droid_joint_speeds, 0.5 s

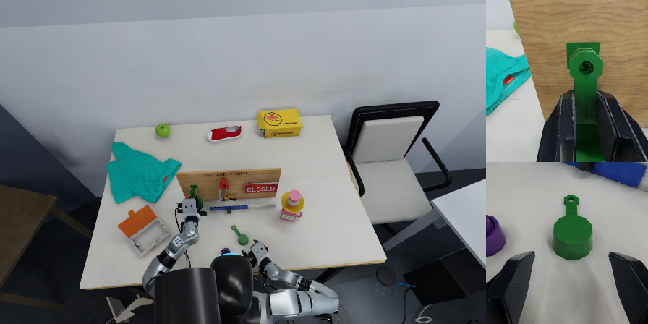R joints -13 -56 49 -38 46 14 -28, 242 -59 36, 75 51 -42, 56 -83 -1, 60. L joints -46 53 -26 -19 -75 29 54, 409 157 175, 97 2 -25, 2 -100 0, 15. Camera -82 -23 1177, 55 -2 -84, -5 -100 -1

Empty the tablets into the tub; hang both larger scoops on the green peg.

[0.00, 0.00, 0.00, 0.00, 0.00, 0.00, 0.00, 0.24, -0.02, -0.02, -0.02, 0.05, 0.02, -0.01, -0.03, 1.00]
